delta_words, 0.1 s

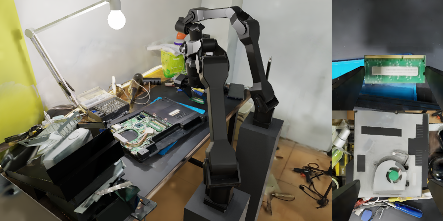R 169 460 1233, 24 93 28, 81 -3 -59, 79. L 133 532 992, 17 96 24, 80 1 -61, 66. Camera 594, 0 51 86, 100 0 0

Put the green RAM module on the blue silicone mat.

R right 0 tipaway 0 open 1 L down 11 tipaway 0 close 5
